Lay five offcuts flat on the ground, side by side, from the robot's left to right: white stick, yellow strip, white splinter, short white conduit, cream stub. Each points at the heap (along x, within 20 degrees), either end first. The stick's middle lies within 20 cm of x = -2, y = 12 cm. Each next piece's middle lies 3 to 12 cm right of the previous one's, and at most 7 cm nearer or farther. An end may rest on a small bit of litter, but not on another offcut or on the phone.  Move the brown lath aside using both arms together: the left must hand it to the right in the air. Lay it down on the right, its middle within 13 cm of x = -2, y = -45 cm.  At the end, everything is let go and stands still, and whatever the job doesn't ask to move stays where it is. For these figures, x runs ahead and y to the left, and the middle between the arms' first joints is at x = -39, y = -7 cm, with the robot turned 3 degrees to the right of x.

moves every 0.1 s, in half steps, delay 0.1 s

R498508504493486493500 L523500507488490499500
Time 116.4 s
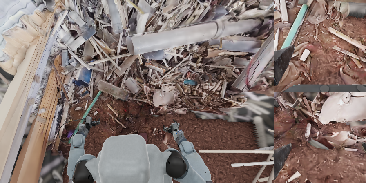C566 R560826324472556578595502533102e603733192 L400828335516560579598499480102e401766190

R493514505486472486500 L549502514476482499500
R496512514486468482500 L577486528474480497500
R496512514486468482500 L577484532474478497500
R497514512484466482500 L578494522470482500500
R495516511484466482500 L585506513462480501500e360460668
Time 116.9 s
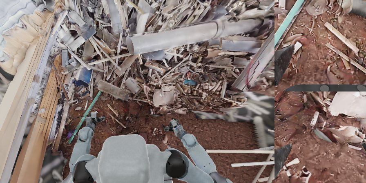C566 R558830324463569562584496554102e613730205 L410828339505573568600494499102e393767201

R495516511484468484500 L587506511460476501500e421490682
R495516511484468484500 L585502517459476503500e479520681
R497516512486468482500 L582498520461478503500e532542665
R497514510488470484500 L573492527470480500500e555544636
R497510508491480491500 L551490527484488500500
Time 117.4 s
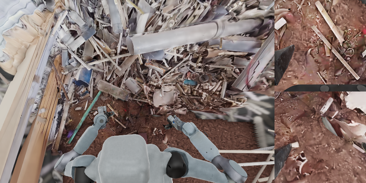C566 R557834326460581542566494575102e622725225 L427830341495590543598496520102e381767233

R499508508493484491500 L530496520486490500500
R498510504493486491500 L529502512486488498500e516498566
R497506508493488493500 L529498514490490499500e484472579
R499506506495490495500 L515498512492494503500
R501504506497492496500e503496527 L511498509492496503500
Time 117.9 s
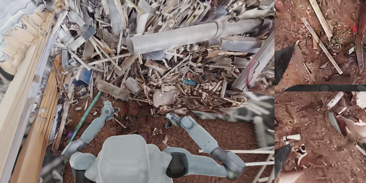C566 R556836327461587529553496585102e624726237 L438828345492595529595498532102e387769253

R502504502497492496500e503496525 L509500507492494501500e470452565
R500502502496494498500 L503500508496496503500
R498508504493488493500 L499498508
R497512506489480489500 Le479472520
R493508511491480491500 Le473464523
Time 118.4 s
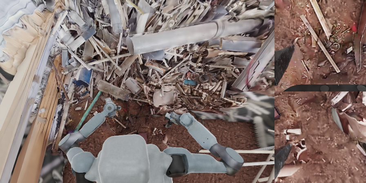C566 R557838327463591520544498590102e623727242 L441828346491597524594500535102e383761265

R497502512497490496500 L492498503
R497502506
hold
hold
hold
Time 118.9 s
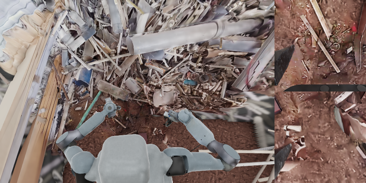C566 R556838328465592516538499593102e622730246 L440828346490596525594500535102e380758267

hold
hold
hold
hold
hold
L494524497497488496460
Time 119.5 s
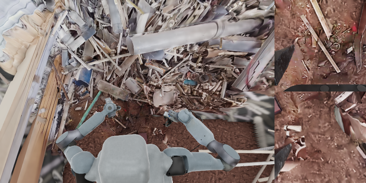C566 R556838328465592515538499593102e622731246 L440828346490596525594501535102e380757267

L489548495493478493460
L483566490489472493460e505502505
L485570490489470493478e505500509
L479570493489468495490
L481570494489468495500
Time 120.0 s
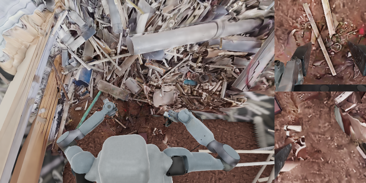C566 R556838328465592515538499593102e622731246 L437841345492598516584498554053e381758268

L489544493492482497500
L489538493492484497500e501494508
L493540495493480493500e500494512
L484542496494482497500
L488526497496490500500
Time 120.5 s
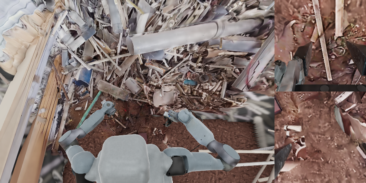C566 R556838328465592515538499593102e622731246 L434852344494599508572498569052e383759269

L499522496496492498500
L499522496496490498500e501494510
L497524494496490498500e499492512
L492518497496492500500
L492516499496492500500
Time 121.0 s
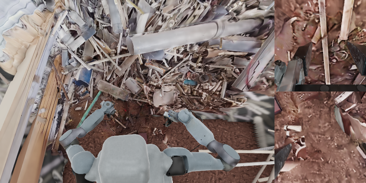C566 R556838328465592515538499593102e622731246 L433858343496600505566499575052e383759270

L496514500498494498500
L500514500498494498500
L499514496498494498500e499494508
L500510496e497492508
L496502500
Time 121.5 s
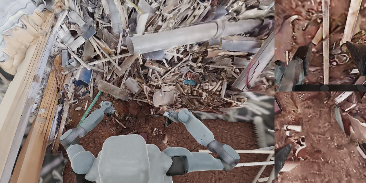C566 R556838328465592515538499593102e622731246 L432861343497600503562500578052e384759271

hold
hold
hold
L500520500500500500478
L500540500500500500478
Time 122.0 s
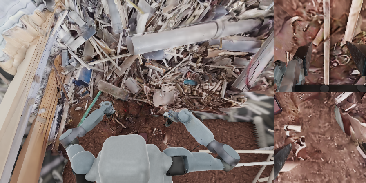C566 R556838328465592515538499593102e622731246 L432862344497600503562500579049e384759271

L500552496498500502484
L501550492498500502495
L499542494
L499524494
L501520494
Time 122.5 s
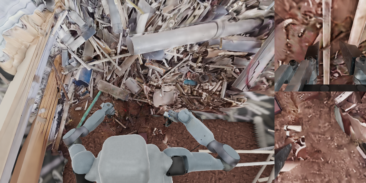C566 R556838328465592515538499593102e622731246 L432871344496600503562500579030e387761272

L502520496
L501522494
L501520494
L502518496
L502520496
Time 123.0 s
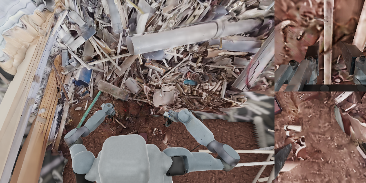C566 R556838328465592515538499593102e622731246 L432875344496600503561500579030e389762272

L500520496
L501512494
L503506494
L502504496
L502504496
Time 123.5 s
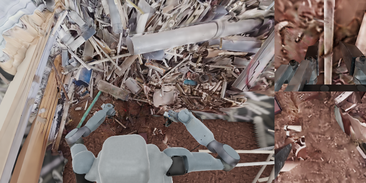C566 R556838328465592515538499593102e622731246 L431877344496600503561500579030e390763273

L503502494
L505502495
L502502496
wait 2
L502502500500502500494
L502504500500502500494
L500502500500500500489
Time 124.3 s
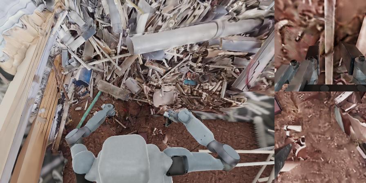C566 R556838328465592515538499593102e622731246 L432878343496600503562500578027e391763272

L498500500500500500489
L498500502500500500489
L498500502500500500490
L498500502500500500492
L498500502500500500492
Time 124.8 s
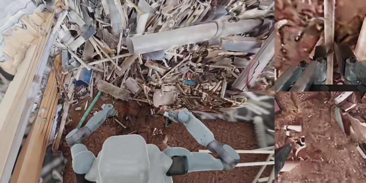C566 R556838328465592515538499593102e622731246 L432878343496600503562500578014e391763272

L498500500500500500495
R483502494500504500460 L500476500500500500495
R465506488500510500460 L500452500500500500504
R446508479500510502468 L511434505
R442508479500510500487 L523428507500504498500
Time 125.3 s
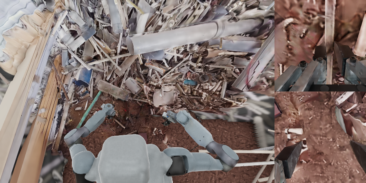C566 R552840327466593517542499591068e621733245 L431873342496600502562501578012e389762272

R442508479500512500500 L544440505500506496504
R440510476500512502500 L554452501500506498500
R500500500500500500500 L500500500500500500504
R500500500500500500500 L500500500
R501502508 L489500493498498504504
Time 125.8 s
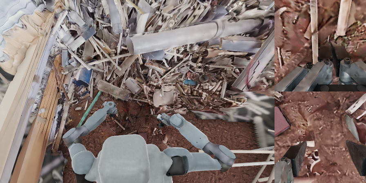C566 R544841324467593519548499587061e620736245 L437864343497600502564500577003e387760273

R479502491 L512494498
L506498501500502500504
Re495510489
Re495510489
hold
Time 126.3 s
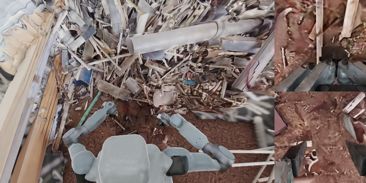C566 R543842324468592520550499587061e619737245 L437864342496600501564502577000e387760273

hold
hold
hold
hold
hold
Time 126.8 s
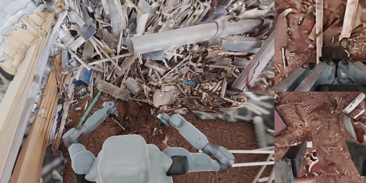C566 R542842324467592520550499587061e619738244 L437864342496600501564502577000e387760273

hold
hold
L480506499500500498530
L458514501502502498530
L456534498502500500523
L472546495500500500507
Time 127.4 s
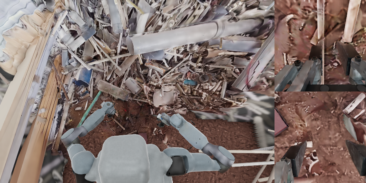C566 R542842324467592520550499587061e619738244 L433865343497600503566500576025e385759272

L489544493
L491528493
L495524495
L499524496
L497526494
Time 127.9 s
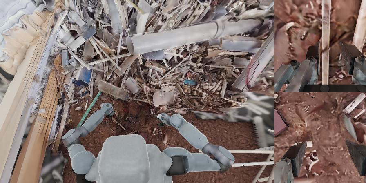C566 R542842324467592520550499587061e619738244 L431872343498600503566499575029e387761272

L495522493
L497520496
L497520496
L499520496
L497518494
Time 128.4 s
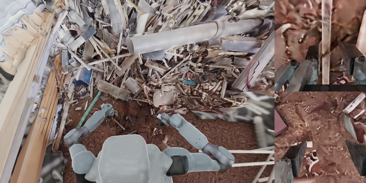C566 R542842324467592520550499587061e619738244 L431877343498600503566499575029e388762272

L497512494
L497506494
L499504496
L499504496
L499504496
L499504496
L498504498
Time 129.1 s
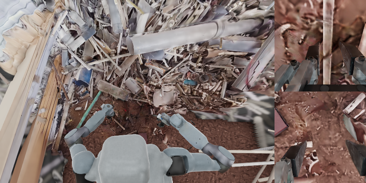C566 R542842324467592520550499587061e619738244 L431878343497600503566500575029e389762272

hold
hold
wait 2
L500502500500502500494
L500502500500502500494
L500502498500500500489
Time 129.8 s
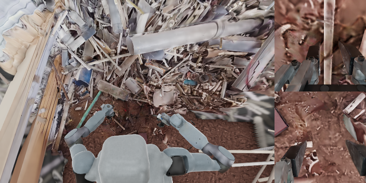C566 R542842324467592520550499587061e619738244 L431878343498600503566500575026e389762272

L498502498500500500489
L496502498500500500489
L498500500500500500490
L498500500500500500492
L498500500500500500493
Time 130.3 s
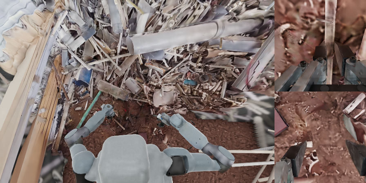C566 R542842324467592520550499587061e619738244 L431879343498600503566500575014e389763272

L498500500500500500495
R491502495500502500500 L507496509500500500495
R479504491500506500500 L514494518500500500504
R471506486500506498500e515460554 L521482527
R470508486498506498500 L526472532
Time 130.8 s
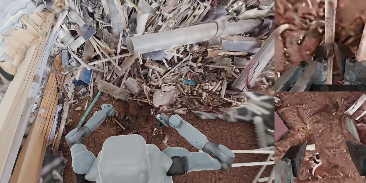C566 R539842323467592521553499585061e620736247 L431878344497600502566501575013e390762273

R466506486498504498500 L523454527
R467506488500506498500 L521440523
R470506486500506498500 L534436518502502498500
R466508484500506498500 L546438516502504498500
R464506485500506498500 L564452506502506498500
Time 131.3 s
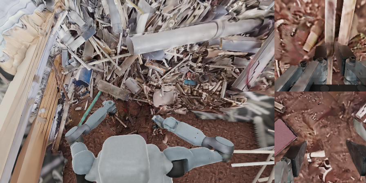C566 R531844320470593523559499581061e620732258 L436868347497600501566501575013e391761276

R464506485498506500500 L572462503502506496500
R465506488500506500500 L575474493500506496500
R465508488500508500500 L574482491
R464508483498508500500 L576488489500506498500
R464506485500506498500e484516528 L576490487500506498500
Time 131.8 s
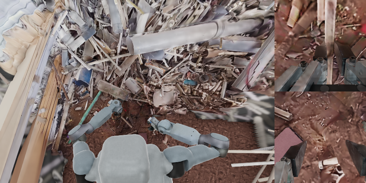C566 R523846316472593524565499576061e617735264 L452861345498600501569500572013e395762279

R463506487500506498500 L572492487500506498500
R461506487500508500500 L574492487e529498524
R465506488500508500500 L574494485500506498500e531496528
R468508484498506500500e483514526 L568492490500506498500
R479504489e488498533 L547492494
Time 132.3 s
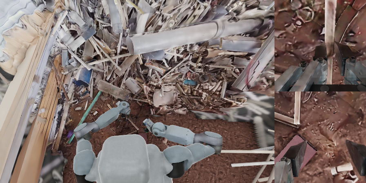C566 R514847313475593526570499572061e613741268 L470860341499600501572500569013e403763283

R484502496500504500500 L535494496
R486504498 L533496496500502500500e515488524
R483504494500504500500e487502527 L539494495e515484528
R489504493e490494533 L528494502
R494502499 L522496503
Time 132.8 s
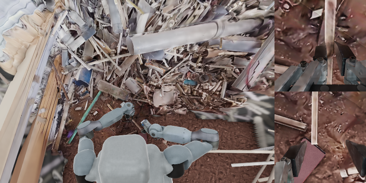C566 R509848311476593526572500569061e610743274 L478860339500600500573500568013e407762287

R492504499500502498500 L514496502
R490504497 L506496503e496482520
R487504494500504500500e486496532 L503496504e493478523
R491506495e487490537 L497494510
R490504499500502498500 L499496506
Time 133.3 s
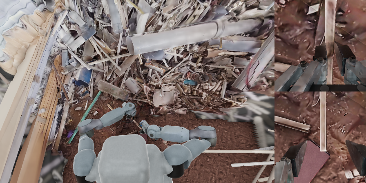C566 R506849310476594526574500568061e608743278 L480860338500600500573500568013e407760290

R496504500 L501496504
Le496486514
R506502503e498490514 Le496486514
R506502503e498490514 L498498504
R503500504
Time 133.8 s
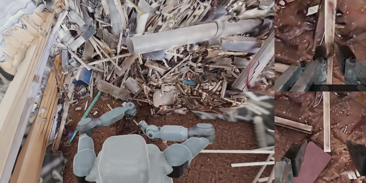C566 R504849309477594526574500567061e606742282 L480859339500600500573500568013e407758291

hold
hold
hold
hold
hold
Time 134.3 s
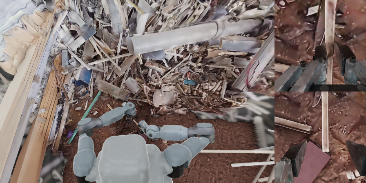C566 R505849310477594526574499567061e606742283 L480859339500600500573500568013e407758291

hold
hold
R496520503502500500485
R493536507500502500485
R496542501498500500489
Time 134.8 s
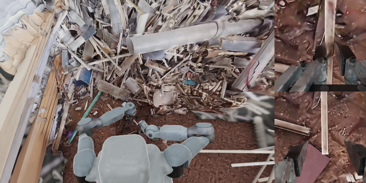C566 R504851311477593527575499567053e605742284 L480859339500600500573500568013e407758291

R498534504e483504522
R498528502e483498526
R497520506
R498518504
R498516504
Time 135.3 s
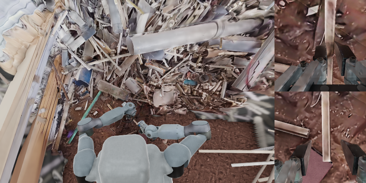C566 R503858312477594527575499567046e601744287 L480859339500600500573500568013e407758291

R496516501
R498516500e488498519
R496514498e487496523
R500508502
hold
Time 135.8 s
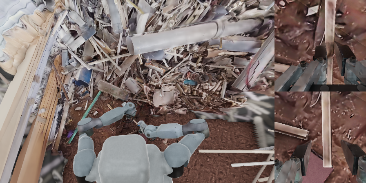C566 R502861313477594527575499567046e599744290 L480859339500600500573500568013e407758291

hold
hold
hold
R500500500500500500460
R500500500500502500460
R500500500500500500465
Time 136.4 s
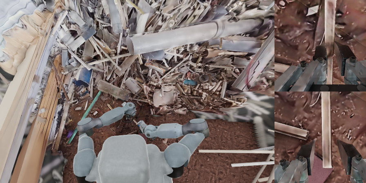C566 R502862313477594527575499567025e599744290 L480859339500600500573500568013e407758291

R500500500500500500485
R498500498500500500488
R498498498500500500488
R500500500500500500488
R500500500
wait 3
L502500500500502500540
L502500500500502500540
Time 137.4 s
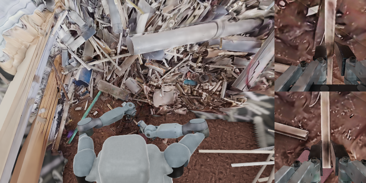C566 R502862313477594527575499566013e599744290 L480859339500600500573500568017e407758291

L500500500500502500536
L500500500500500500517
L500500502500500500506
hold
hold
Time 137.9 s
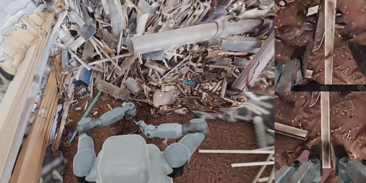C566 R502862313477594527575499566013e599744290 L480859339500600500574500568057e406758291

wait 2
L499478496
L497456492
R524500505 L494458483504514499500
R549500510500498500490 L491474475508530497500
R572500517502492498490 L486490464508538499500e456470500
R572500517502484498490 L487496460508540499500e457470503
